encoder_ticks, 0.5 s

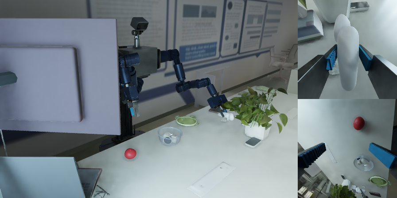R joints 166 -123 109 98 -57 -136 -100, 506 -407 272, 36 -2 -93, -87 36 -35, 92. L joints -105 -81 116 -100 -3 67 -16, 677 364 78, 68 -15 -72, -22 -98 0, 39. Torso joints 556. Base. Camera 1383 -1157 783, -67 66 -34, 70 71 0
3935,644,3292,3161,1398,504,905,92,853,1124,3368,909,2012,2814,1863,39,556,0,0,2048

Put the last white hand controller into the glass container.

3935,644,3292,3161,1399,504,905,92,822,1133,3397,888,1962,2849,1901,23,556,0,0,2047
